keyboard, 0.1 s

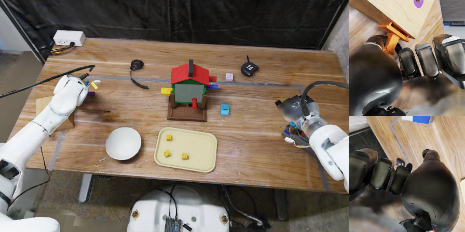R 360 661 386, 23 93 27, 11 26 -96, 35, tips 3 -135 244, 3 -179 244, 13 -139 144, 30 -147 140, 45 -146 122. L -418 845 582, -49 86 -13, -26 -1 97, 15, tips -36 146 235, -37 170 235, -17 145 149, 0 151 138, 18 158 128. Camera 900, 0 86 52, 100 0 0

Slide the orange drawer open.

L> d6 w1 x1
